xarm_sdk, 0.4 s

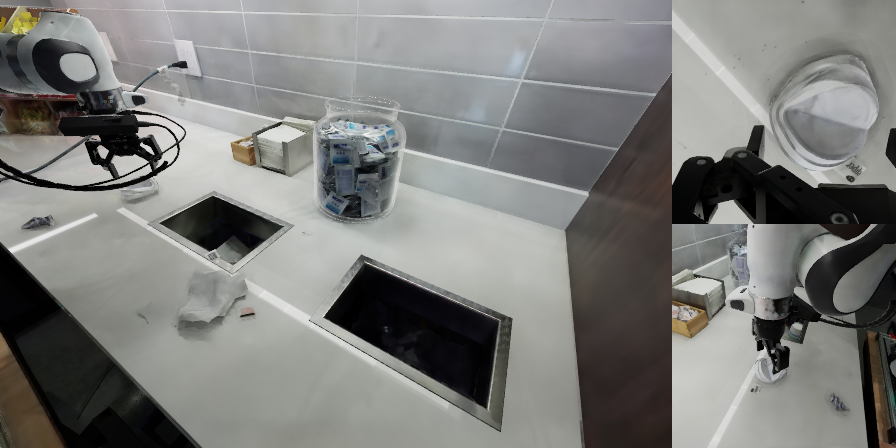R 476 231 46, 0 0 -100, -78 62 0, 88. Camera 231 -575 399, 67 44 -60, 57 -82 3
arm.set_servo_cartesian([476.3, 230.7, 46.1, 179.8, 0.1, -128.5])
arm.set_gripper_position(850)

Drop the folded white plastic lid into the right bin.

arm.set_servo_cartesian([476.4, 231.8, 28.0, 179.7, 0.0, -128.6])
arm.set_gripper_position(848)
